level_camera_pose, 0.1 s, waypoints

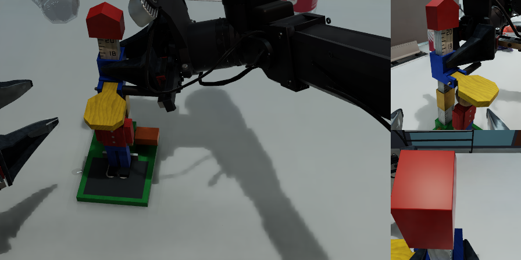R -97 452 480, -96 27 8, 8 1 100, 26. L -185 457 409, 82 4 58, 58 -1 -82, 68. Camera 623, 0 77 63, 100 0 0
R476613370404527508508501600026 L454614352582504558558499418068

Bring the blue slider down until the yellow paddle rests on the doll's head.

R476614370404527508509501600020 L454614352582504557557499418069
